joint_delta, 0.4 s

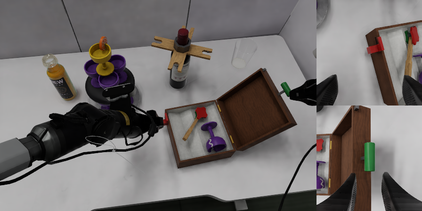R joints -26 75 -57 23 59 -38, 292 -366 225, 48 20 -85, 11 -98 -17, 26. L joints -46 97 -59 -6 21 -34, 293 4 134, 34 -43 -84, -15 -90 41, 71. Camera 17 1 694, 51 -5 -86, -10 -99 0

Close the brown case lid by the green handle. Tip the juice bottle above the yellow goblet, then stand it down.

R500500500500500500499 L573454610539372550501
